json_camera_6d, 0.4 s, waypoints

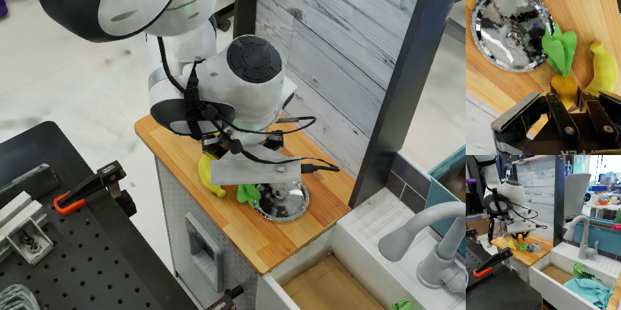R 13 8 1046, -4 37 93, -100 6 -6, 26. Camera 853, 0 -62 -79
{"arm": {"position": [0.013, 0.008, 1.046], "rotation": [0.077, 0.927, -0.368, -0.996, 0.057, -0.064], "gripper": 0.026}}

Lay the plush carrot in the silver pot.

{"arm": {"position": [-0.015, -0.052, 0.997], "rotation": [-0.120, 0.922, -0.368, -0.992, -0.101, 0.071], "gripper": 0.000}}
